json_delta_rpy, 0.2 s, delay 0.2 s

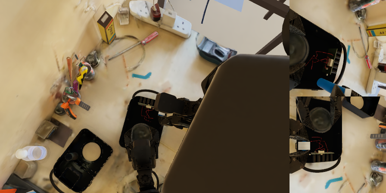R 172 -93 126, 44 11 -89, 27 -96 1, 19. L 212 -19 47, 43 -61 -66, -81 -58 0, 59. Camera 167 32 995, 9 -17 -98, -87 -50 0

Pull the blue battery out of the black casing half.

{"right": {"position": {"x": -8.0, "y": -6.2, "z": 0.9}, "grip": 0.00}, "left": {"grip": 0.62}}
